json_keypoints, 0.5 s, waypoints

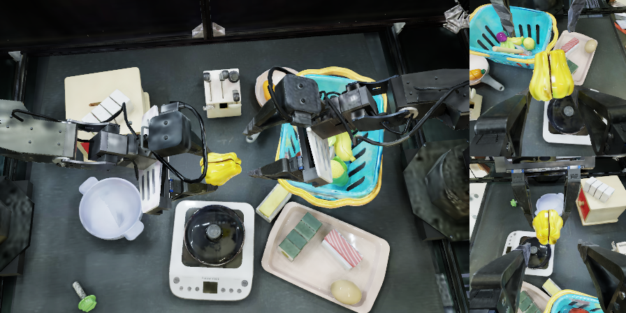R 5 -58 280, -1 85 -53, 100 1 -1, 58. L -1 10 237, 0 -80 -60, -100 0 -1, 47. Camera -264 -16 890, 40 -2 -92, -8 -100 -1
{"right": {"points": [5.9, -159.4, 343.8, -34.5, -57.9, 280.5, 43.7, -57.4, 279.7]}, "left": {"points": [-2.0, 106.8, 308.7, -35.0, 10.5, 236.8, 32.1, 10.4, 237.5]}}

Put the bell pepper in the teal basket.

{"right": {"points": [4.5, -158.7, 347.3, -36.8, -55.9, 286.5, 42.3, -55.2, 285.6]}, "left": {"points": [-2.2, 104.5, 316.4, -22.1, 6.4, 247.1, 18.6, 6.5, 247.2]}}
